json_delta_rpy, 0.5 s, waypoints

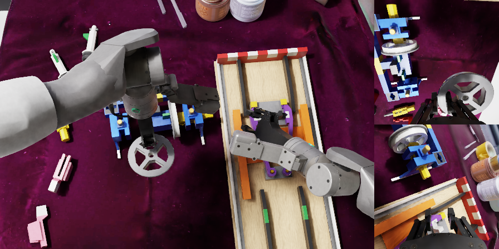R 475 -101 109, 61 52 -60, 77 -21 60, 28. L 402 103 188, -12 -2 -99, -97 -23 12, 14. Camera 126 13 1113, 32 2 -95, 6 -100 0

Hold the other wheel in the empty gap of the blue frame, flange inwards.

{"right": {"position": {"x": -118.1, "y": 99.6, "z": 12.9}, "rotation": {"roll": -6.2, "pitch": -26.7, "yaw": 11.4}, "grip": 0.38}, "left": {"position": {"x": -0.3, "y": -0.1, "z": 0.0}, "rotation": {"roll": 0.0, "pitch": 0.1, "yaw": 0.0}, "grip": 0.00}}
